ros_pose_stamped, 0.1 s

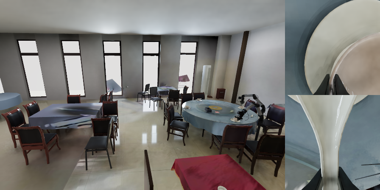R 451 -380 70, -1 42 -91, -100 8 5, 16. L 359 616 -24, 35 -4 -94, 67 -69 28, 6. Camera 17 3953 1235, 67 -69 -25, -72 -70 0
right_pose: {position: {x: 0.4508, y: -0.3804, z: 0.0697}, orientation: {x: -0.659, y: 0.721, z: 0.161, w: 0.140}}
right_gripper: {position: 0.0155}
left_pose: {position: {x: 0.3595, y: 0.6157, z: -0.0238}, orientation: {x: 0.906, y: 0.385, z: 0.154, w: 0.090}}
left_gripper: {position: 0.0058}

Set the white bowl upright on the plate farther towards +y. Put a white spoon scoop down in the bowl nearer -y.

right_pose: {position: {x: 0.4538, y: -0.3836, z: 0.0350}, orientation: {x: -0.651, y: 0.721, z: 0.182, w: 0.150}}
right_gripper: {position: 0.0000}
left_pose: {position: {x: 0.3645, y: 0.6161, z: -0.0144}, orientation: {x: 0.906, y: 0.378, z: 0.169, w: 0.088}}
left_gripper: {position: 0.0000}
